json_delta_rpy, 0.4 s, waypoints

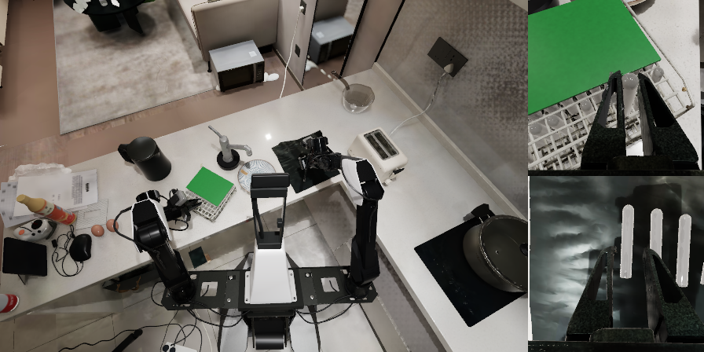R 486 -182 68, 53 22 -82, 37 -93 0, 20. L 267 274 127, 50 -76 -42, -84 -54 -1, 10. Camera -96 26 1042, 46 -1 -89, -2 -100 0

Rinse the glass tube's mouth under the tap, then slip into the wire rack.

{"right": {"position": {"x": -0.2, "y": 0.1, "z": 0.0}, "grip": 0.22}, "left": {"position": {"x": 0.9, "y": -1.0, "z": -9.6}, "rotation": {"roll": -0.4, "pitch": 0.5, "yaw": -1.3}, "grip": 0.00}}
